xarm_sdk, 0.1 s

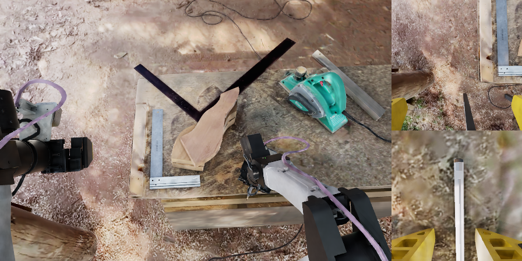R 299 -195 13, 22 -12 -97, -48 -88 0, 37. L 277 283 319, 46 2 -89, 3 -100 -1, 94. Camera 45 5 814, 48 -2 -88, -4 -100 0
right.set_servo_cartesian([298.7, -195.3, 12.9, 179.9, -14.3, -28.9])
right.set_gripper_position(329)
left.set_servo_cartesian([277.0, 283.4, 319.2, -179.4, -27.6, 1.2])
left.set_gripper_position(850)

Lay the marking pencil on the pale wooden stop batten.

right.set_servo_cartesian([298.2, -198.3, 8.0, 179.2, -14.1, -28.3])
right.set_gripper_position(0)
